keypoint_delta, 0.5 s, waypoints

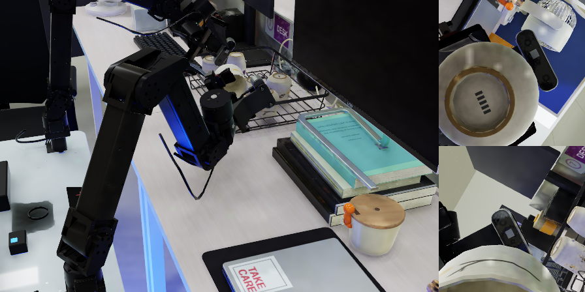R 32 486 1138, 17 -23 96, 46 88 13, 66. L -12 458 1219, 48 25 -84, 54 -84 6, 87. Camera 674, 0 50 87, 100 0 0

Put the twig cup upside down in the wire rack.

R500493501511511498494474497 L499498499500491500497499497
